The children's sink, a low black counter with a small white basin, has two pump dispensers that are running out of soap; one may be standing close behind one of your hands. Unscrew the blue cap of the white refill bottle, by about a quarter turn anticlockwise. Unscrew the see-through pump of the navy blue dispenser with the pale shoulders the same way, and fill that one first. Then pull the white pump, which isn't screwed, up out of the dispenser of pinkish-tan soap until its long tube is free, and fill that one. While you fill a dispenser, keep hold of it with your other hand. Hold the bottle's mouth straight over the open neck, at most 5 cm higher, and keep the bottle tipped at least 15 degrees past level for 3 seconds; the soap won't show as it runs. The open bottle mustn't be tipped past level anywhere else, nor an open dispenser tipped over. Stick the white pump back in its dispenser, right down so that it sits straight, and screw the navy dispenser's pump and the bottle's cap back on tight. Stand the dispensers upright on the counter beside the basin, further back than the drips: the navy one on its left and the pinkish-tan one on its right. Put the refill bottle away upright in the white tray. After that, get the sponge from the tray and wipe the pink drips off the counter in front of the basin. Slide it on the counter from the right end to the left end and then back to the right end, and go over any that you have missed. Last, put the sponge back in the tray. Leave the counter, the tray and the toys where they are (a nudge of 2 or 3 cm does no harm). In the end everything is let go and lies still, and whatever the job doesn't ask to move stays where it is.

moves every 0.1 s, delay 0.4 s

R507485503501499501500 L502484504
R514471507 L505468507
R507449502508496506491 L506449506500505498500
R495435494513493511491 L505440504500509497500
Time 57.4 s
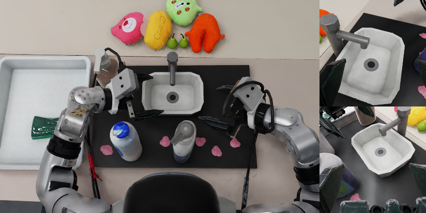C570 R519686317420547537550518585082e572678263 L492689324590538523526495404082e438679274

R471443481512483507486 L496437490500515496500
R452457472508475500491 L488438478499518494500
R439488467503473492495 L476451461499512493500
R434512464499474488500 L469462451500505493500
R436524466499478487500 L463483443502492495500
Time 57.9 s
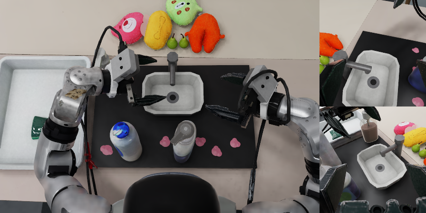C570 R518664316413534535540510591069e572674271 L494668326592536514516498401082e437672280

R440523469500482488500 L461496442503483495500
R455516477500489491500 L461515447504474497500e487533419
R468508484500494494500 L462525454506470499500e505535406
R485504493499499496500e491492508 L468538465507470501500
R495502498e503491503 L473543475509471502500
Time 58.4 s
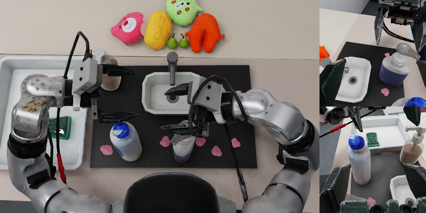C570 R490663302410543502503502600065e561669287 L479657306595527514516493402082e431671268

L482543487507480505500
R498499499 L490540493505489506500e534499456
R499499501 L498533498502498505500e515493475
R499499501 L500529498
R499499502 L502517500
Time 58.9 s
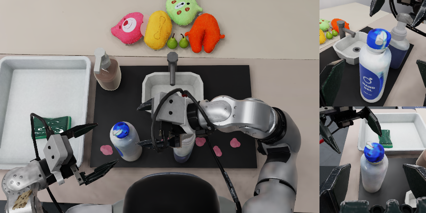C570 R482665297413549498498502600065e553667292 L466674290580521556558495419082e439684233

R500498502e504495500 L502510498
R500498502e504495500 L502504497
R499498501 L501503497
R498498500 L501503497
R499498501 L501503497
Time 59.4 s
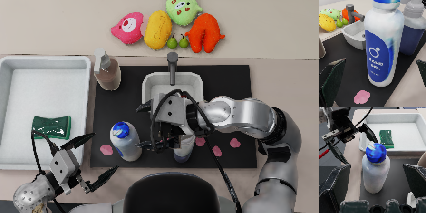C570 R482665297413549497498502600065e553667292 L465684290577523559560500420082e447684223

R499498501 L501503497
R499498501 L501503497
R499498501 L501502498
R499498501 L501501498
R499498501 L501501498
